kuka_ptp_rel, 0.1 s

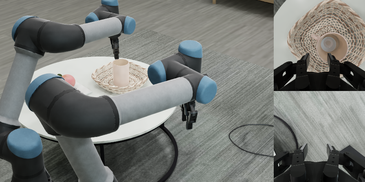R joints -190 -108 114 -99 -88 27, 389 -175 232, 6 2 -100, -60 -80 -6, 42. L joints -171 -54 64 -109 -89 48, 741 500 158, 15 4 -99, -63 -77 -12, 40. Camera -728 -910 1120, 65 57 -50, 66 -76 0

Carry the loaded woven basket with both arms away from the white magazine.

R: PTP_REL {A1 2.60, A2 3.01, A3 -1.27, A4 -2.62, A5 0.53, A6 0.79}
R: GRIP(40.2)
L: PTP_REL {A1 2.27, A2 1.60, A3 -1.62, A4 0.57, A5 -3.73, A6 -3.86}
L: GRIP(40.4)
